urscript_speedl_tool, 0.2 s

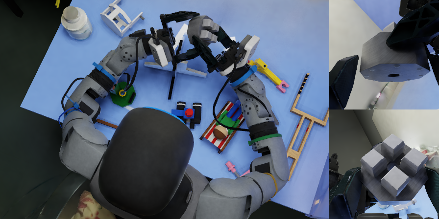R 88 778 350, -65 -30 70, 55 44 71, 64. L 77 779 351, 95 -28 13, 30 69 -66, 80. Camera 1008, 0 98 22, 100 0 0

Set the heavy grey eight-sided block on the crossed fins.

speedl(in_tool([0.000, 0.000, 0.000, 0.00, 0.00, 0.00]), a=5) # right
rq_move(181) # right
speedl(in_tool([0.000, 0.000, 0.029, 0.00, 0.00, 0.00]), a=5) # left
rq_move(3) # left
